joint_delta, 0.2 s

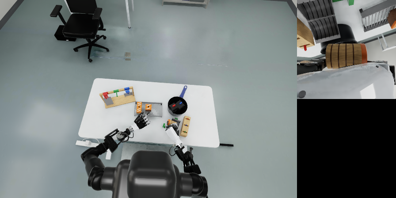R joints -20 -9 78 114 129 -23 0, 371 -168 114, 83 -6 -56, 25 93 27, 66, tips -52 94 196, -53 191 182, -63 128 153, -84 130 144, -104 131 134. L joints -23 20 -34 -86 -40 -8 3, 436 38 140, 79 -24 57, 35 -59 -73, 65, tips 39 110 194, 40 195 190, 56 130 159, 76 134 150, 96 137 141. Camera 67 10 1147, 43 2 -90, 7 -100 2

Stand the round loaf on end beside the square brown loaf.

R504490487506508506481455t500499500i500500500 L480510515495578496470504t500500500i500500500
